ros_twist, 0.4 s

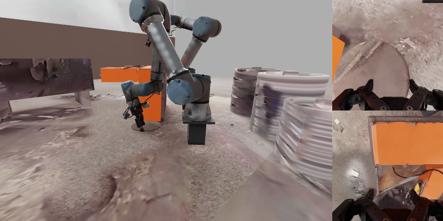R 371 -384 562, 47 1 -88, 0 100 1, 88. L 331 184 13, -24 -9 -97, -10 99 -7, 88. Camera 128 1172 453, 5 -95 -30, -100 -5 0

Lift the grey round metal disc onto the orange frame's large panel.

right_twist: {linear: {x: 0.000, y: 0.000, z: 0.000}, angular: {x: 0.00, y: 0.00, z: 0.00}}
right_gripper: {position: 0.088}
left_twist: {linear: {x: -0.005, y: 0.013, z: -0.006}, angular: {x: 0.04, y: 0.04, z: 0.01}}
left_gripper: {position: 0.088}
